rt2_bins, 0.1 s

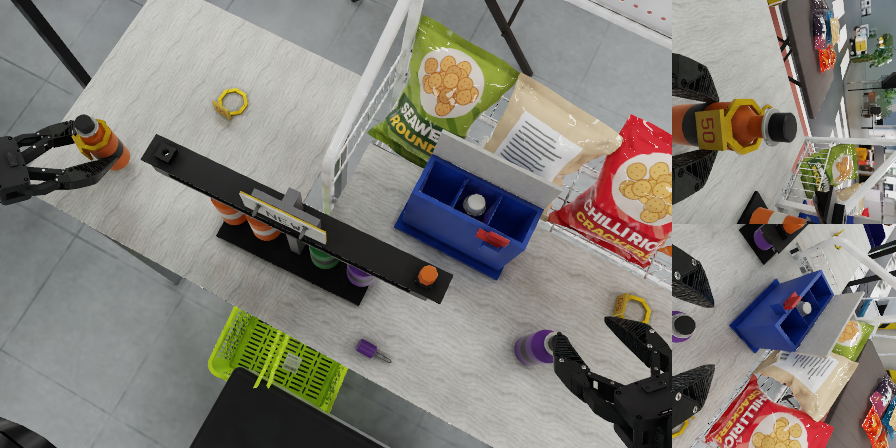R 416 -205 209, 51 49 -71, 70 -71 1, 61. L 373 510 83, 75 -55 -37, -59 -81 -1, 46. Camera 208 27 975, 23 12 -96, 46 -89 0

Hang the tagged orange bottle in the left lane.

0 128 128 128 128 128 128 86 130 118 129 128 127 145 159
